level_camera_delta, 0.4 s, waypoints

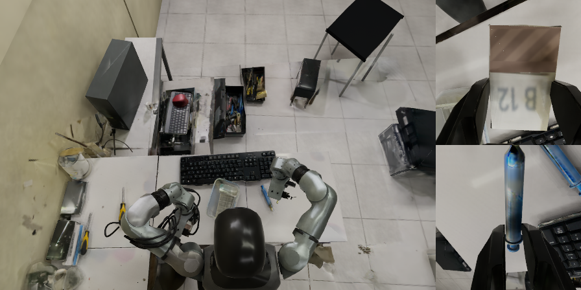R 243 987 262, 28 95 -13, -85 30 43, 13. L -135 967 127, -10 97 -21, -92 -1 40, 51. Camera 1096, -2 91 40, 100 2 0

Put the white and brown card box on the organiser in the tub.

R500500500500500500487 L625507567488488474459
